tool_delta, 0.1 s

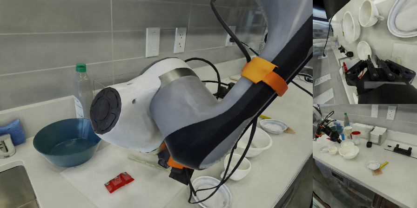R 103 356 459, 50 63 60, -39 78 -49, 22. Camera 396, 3 44 90, 100 -6 0

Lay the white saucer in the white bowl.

R499503514500500500501
